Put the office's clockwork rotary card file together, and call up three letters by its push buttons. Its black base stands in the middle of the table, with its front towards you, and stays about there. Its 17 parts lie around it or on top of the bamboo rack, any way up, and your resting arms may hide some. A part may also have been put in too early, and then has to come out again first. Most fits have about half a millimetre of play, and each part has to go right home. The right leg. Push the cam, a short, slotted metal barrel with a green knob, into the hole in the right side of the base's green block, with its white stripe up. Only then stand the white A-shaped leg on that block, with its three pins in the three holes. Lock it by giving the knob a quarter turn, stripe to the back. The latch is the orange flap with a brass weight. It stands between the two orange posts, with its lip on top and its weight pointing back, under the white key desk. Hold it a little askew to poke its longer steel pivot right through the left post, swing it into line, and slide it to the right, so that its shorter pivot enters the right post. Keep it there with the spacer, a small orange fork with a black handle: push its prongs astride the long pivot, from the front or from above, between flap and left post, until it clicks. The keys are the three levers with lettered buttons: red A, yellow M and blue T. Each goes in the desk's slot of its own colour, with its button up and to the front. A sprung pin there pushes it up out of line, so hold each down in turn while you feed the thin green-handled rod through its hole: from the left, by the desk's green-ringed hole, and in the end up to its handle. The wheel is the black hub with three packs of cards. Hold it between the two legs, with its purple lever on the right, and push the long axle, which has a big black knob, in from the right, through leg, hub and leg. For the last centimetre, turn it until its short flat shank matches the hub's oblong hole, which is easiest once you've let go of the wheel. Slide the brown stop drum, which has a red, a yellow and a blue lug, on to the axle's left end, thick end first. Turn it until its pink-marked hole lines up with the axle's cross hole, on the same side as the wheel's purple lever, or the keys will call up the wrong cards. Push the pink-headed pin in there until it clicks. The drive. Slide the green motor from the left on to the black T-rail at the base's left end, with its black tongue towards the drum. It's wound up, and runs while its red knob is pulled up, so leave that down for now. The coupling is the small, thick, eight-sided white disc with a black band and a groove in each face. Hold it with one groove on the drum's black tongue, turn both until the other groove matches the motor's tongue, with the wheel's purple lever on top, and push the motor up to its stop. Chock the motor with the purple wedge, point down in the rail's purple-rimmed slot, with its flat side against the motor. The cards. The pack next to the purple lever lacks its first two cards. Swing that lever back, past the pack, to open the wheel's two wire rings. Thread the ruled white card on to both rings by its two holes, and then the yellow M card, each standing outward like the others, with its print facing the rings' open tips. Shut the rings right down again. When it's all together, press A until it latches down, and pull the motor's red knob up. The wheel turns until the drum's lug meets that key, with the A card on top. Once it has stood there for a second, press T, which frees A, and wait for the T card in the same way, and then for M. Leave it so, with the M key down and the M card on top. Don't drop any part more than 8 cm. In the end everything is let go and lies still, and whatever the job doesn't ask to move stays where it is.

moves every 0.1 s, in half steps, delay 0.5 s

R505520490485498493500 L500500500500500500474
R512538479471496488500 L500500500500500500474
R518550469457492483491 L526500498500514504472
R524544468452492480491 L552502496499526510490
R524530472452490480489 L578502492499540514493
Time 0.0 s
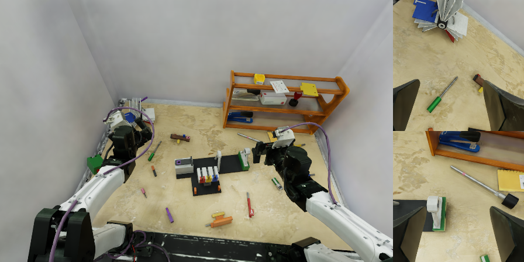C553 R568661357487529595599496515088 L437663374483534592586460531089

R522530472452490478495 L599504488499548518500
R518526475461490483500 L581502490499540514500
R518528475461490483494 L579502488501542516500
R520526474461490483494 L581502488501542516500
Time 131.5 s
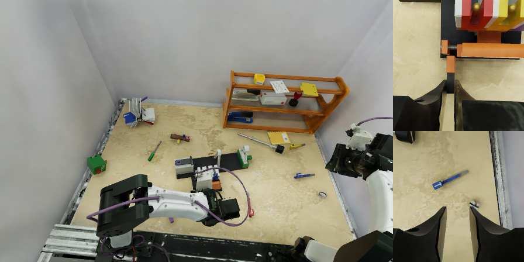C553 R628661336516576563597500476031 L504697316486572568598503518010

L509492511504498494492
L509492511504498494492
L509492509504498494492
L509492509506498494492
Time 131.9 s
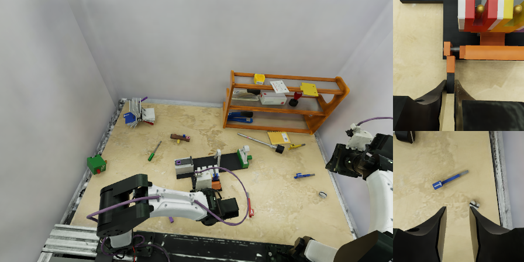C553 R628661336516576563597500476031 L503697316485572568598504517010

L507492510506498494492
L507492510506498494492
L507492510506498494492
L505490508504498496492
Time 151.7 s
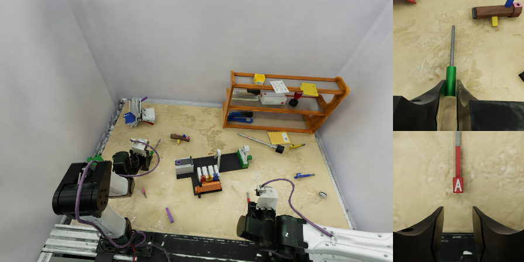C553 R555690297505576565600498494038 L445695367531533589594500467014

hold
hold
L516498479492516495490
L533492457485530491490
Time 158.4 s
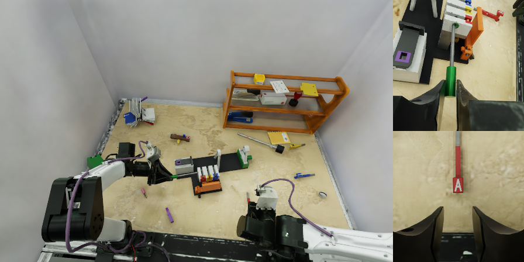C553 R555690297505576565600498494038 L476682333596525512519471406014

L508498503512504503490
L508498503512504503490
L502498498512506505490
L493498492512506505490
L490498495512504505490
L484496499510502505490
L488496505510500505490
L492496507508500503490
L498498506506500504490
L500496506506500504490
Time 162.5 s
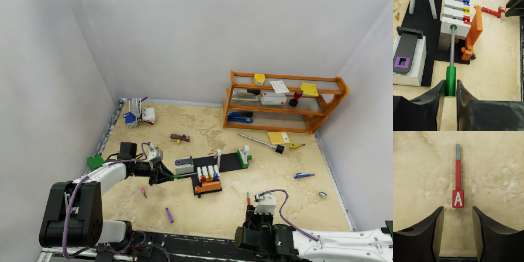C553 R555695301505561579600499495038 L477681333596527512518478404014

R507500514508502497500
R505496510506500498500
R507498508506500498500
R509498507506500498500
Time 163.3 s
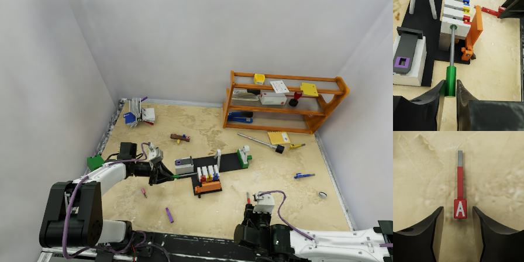C553 R554698304505558582600500494038 L477681333596527512518478404014

R502496504
hold
hold
hold
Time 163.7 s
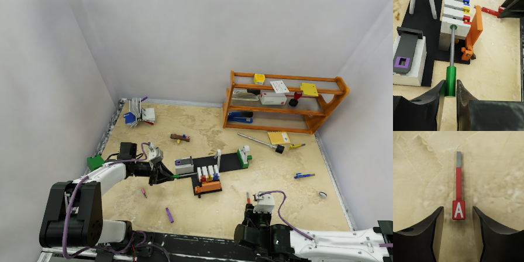C553 R555698304505557582600499495038 L477681333596527512518478404014

hold
R500502500500500500467
R500502498500500500467
R500502500500500500477
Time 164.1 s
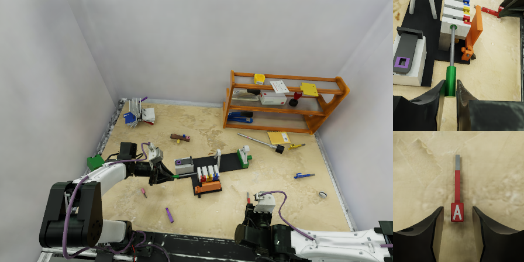C553 R555698305505555583600499495038 L477681333596527512518478404014

R500502500500500500491
R500502498500500500491
R500502498500500500491
R506486498498500496490
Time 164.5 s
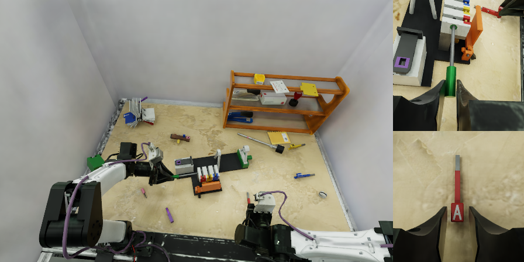C553 R555698305505555583600499495022 L477681333596527512518478404014

R514470497497500492490
R506450498498500496490
R492434501500500504490
R484444503
R490464501
R496482500
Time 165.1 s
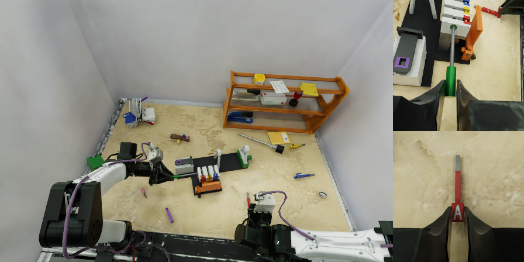C553 R556698305506555583600497495015 L477681333596527512518478404014

R496484500
R492484501
R490484501
R490484501
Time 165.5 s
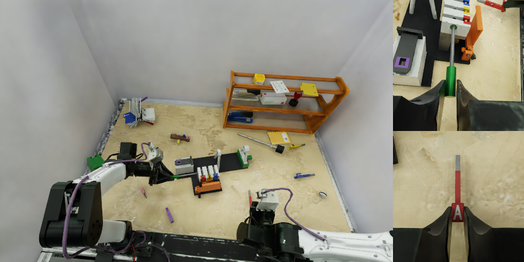C553 R556691305505555583600499495015 L477681333596527512518478404014

R492488501
R496494500
hold
hold
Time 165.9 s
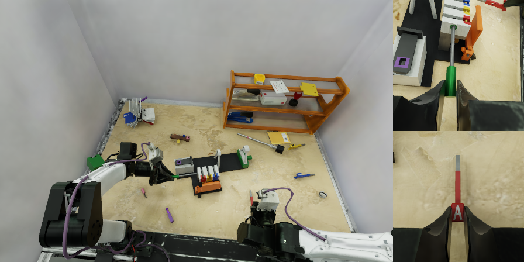C553 R556691305506555583600497495015 L477681333596527512518478404014

hold
R471470512494494494490
R444438526489486489490
R417408540487484489490
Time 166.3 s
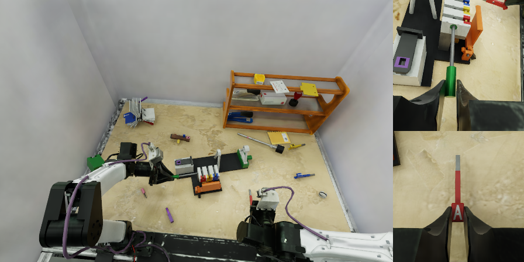C553 R555689305505555583600499495015 L477681333596527512518478404014

R407404543483480489490
R409420539481476487490
R409432539479476486490
R412458535481476485490
R414478533481476487490
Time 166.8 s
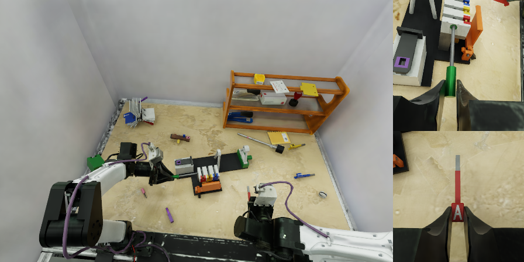C553 R551682308505555583600498495016 L477681333596527512518478404014

R418494530481476489490
R437504521483480491490
R432508525485482493490
R426514528486482495490
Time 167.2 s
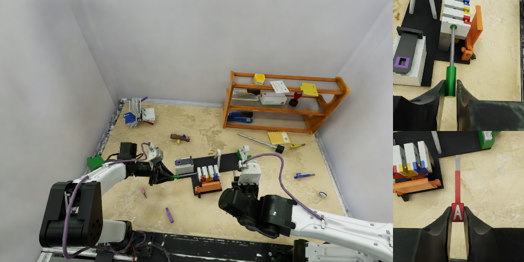C553 R536665317501558581600497501016 L477681333596527512518478404014

R418518534486484497490
R430520529488486497490
R438520523490486501490
R443518520490488503490
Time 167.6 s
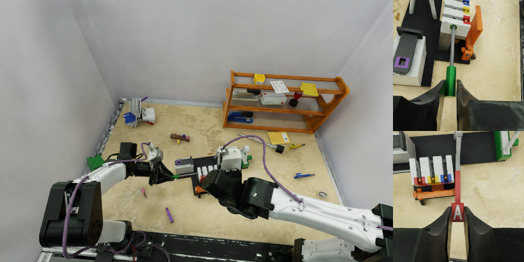C553 R524662323498563578599493509016 L477681333596527512518478404014

R445518520492488505490
R447518520492490505490
R461516513494492504490
R467516509494492506490
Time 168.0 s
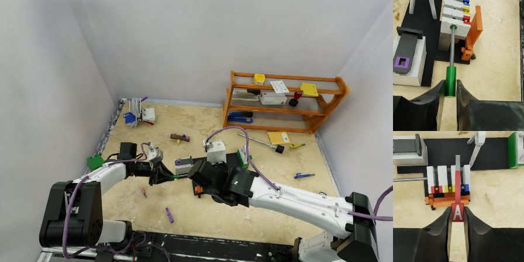C553 R514664328497566575599489513016 L477681333596527512518478404014

R473518508496494506490
R474520506496494506490
R476526506496494504490
R480530502494494504490
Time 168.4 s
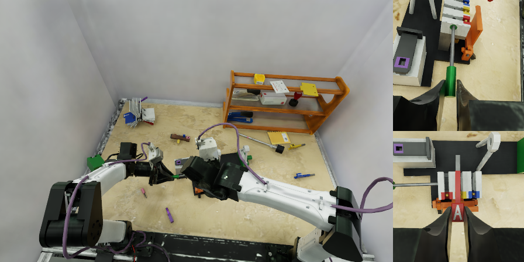C553 R509665331497568573598489515016 L477681333596527512518478404014

R484534501494494502490
R486534499494494502490
R490534499494494500490
R492534497494494500490
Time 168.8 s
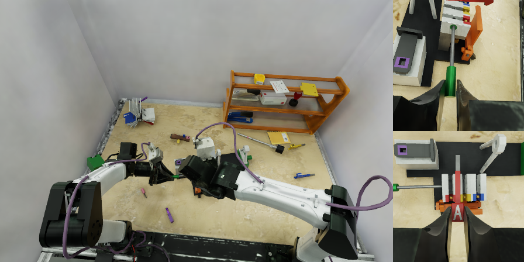C553 R508666331496568573598489515016 L477681333596527512518478404014

R494534496494494498490
R494534496492494499490
R494532496492494499490
R494528496494494498490
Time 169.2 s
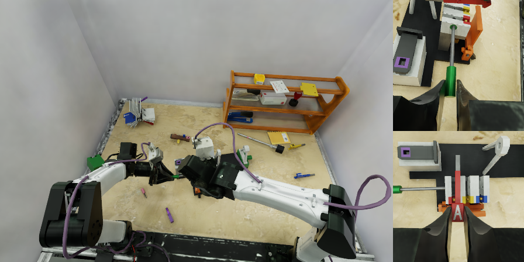C553 R507666332495567574598491516016 L477681333596527512518478404014

R496520496
R496508498
R496498500
R498496500
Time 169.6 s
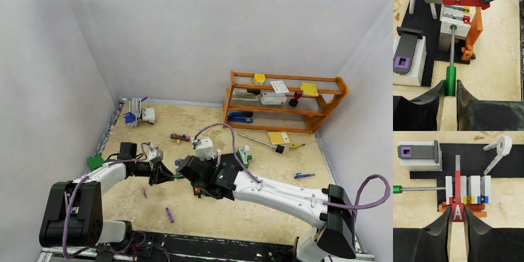C553 R507667332494568573598491516016 L477681333596527512518478404014

hold
hold
hold
R502498502498504504490
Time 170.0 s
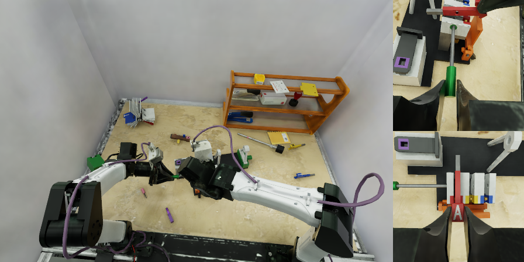C553 R506671331493570572598490519016 L477681333596527512518478404014

R502500502496506506490
R500502502496506506490
R500504500496506506490
R496504498498504504490
R496506496
R496506496
R496506496
